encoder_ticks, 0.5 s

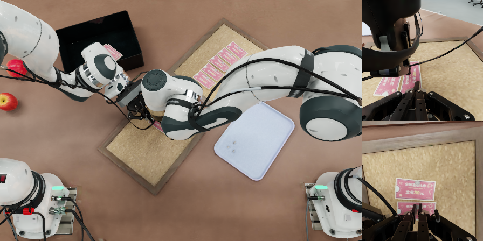R joints 52 43 16 -96 -17 138 119, 267 97 29, 1 0 -100, -67 -74 -1, 9. L joints -2 35 -31 -132 -48 136 148, 277 147 21, -55 -55 -63, -71 70 0, 0. Camera -91 12 1038, 34 1 -94, 0 -100 -1
2643,2542,2225,956,1852,3621,3407,9,2024,2441,1698,550,1499,3598,3729,0

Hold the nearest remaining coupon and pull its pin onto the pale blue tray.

2532,2242,2261,520,1908,3765,3355,0,2046,2435,1673,540,1516,3611,3711,0
